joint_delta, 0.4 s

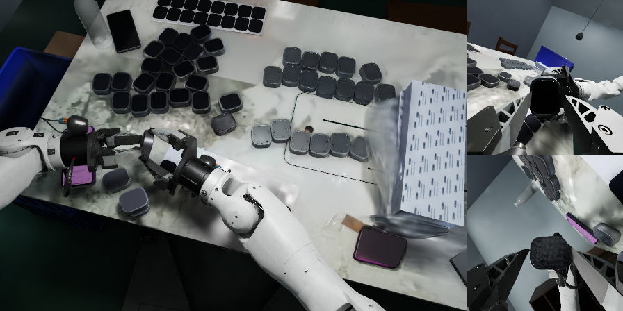R joints -70 -76 35 -77 152 22 -3, 419 203 132, 40 92 0, -59 26 -77, 76. L joints 64 -33 -36 -62 -77 -2 -75, 416 213 136, 29 -95 -8, -81 -29 51, 49. Camera 111 -39 835, 41 7 -91, 16 -99 0

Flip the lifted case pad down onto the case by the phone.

R499502499496499495497473 L500500500500500500500488
